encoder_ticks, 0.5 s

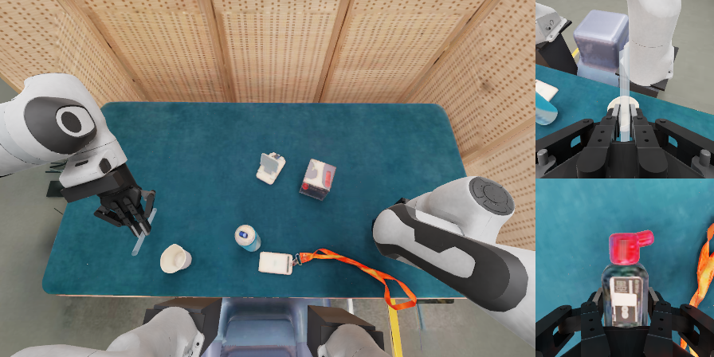R joints -13 -7 -4 -165 1 158 40, 337 -343 82, 0 2 -100, -98 21 0, 44. L joints -2 -9 18 -141 -5 88 128, 258 297 221, -64 -30 -71, -41 91 -2, 10. Camera 196 -7 761, 36 4 -93, 9 -100 -1
1905,1963,2008,167,2062,3842,2505,44,2021,1949,2255,447,1996,3050,3504,10

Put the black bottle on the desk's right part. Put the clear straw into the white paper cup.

1865,2059,1958,222,2048,3883,2422,4,2036,1975,2277,421,1914,2943,3477,0
